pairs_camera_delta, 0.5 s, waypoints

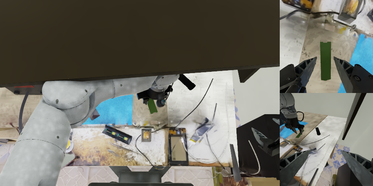R 407 106 664, -31 -45 84, 93 -34 16, 82. L 49 34 873, -8 46 88, -95 22 -20, 48. Camera 837, 0 -38 -93

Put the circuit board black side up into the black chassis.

L: position x=-1 y=+0 z=-1 rotation rx=+0.5 ry=+3.2 rz=-1.3 grip=+1
